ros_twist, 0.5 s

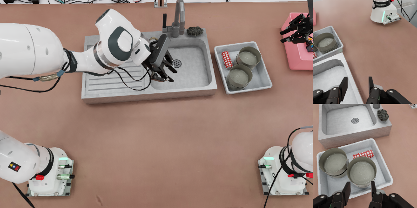R 538 -545 244, 9 59 -80, 99 -15 0, 41. L 326 -28 267, -22 -67 -71, -92 37 -6, 41. Camera -99 33 1037, 36 1 -93, 0 -100 -1

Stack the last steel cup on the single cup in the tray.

right_twist: {linear: {x: 0.001, y: 0.000, z: -0.001}, angular: {x: 0.00, y: 0.00, z: 0.00}}
right_gripper: {position: 0.041}
left_twist: {linear: {x: 0.000, y: 0.000, z: 0.000}, angular: {x: 0.00, y: 0.00, z: 0.00}}
left_gripper: {position: 0.041}
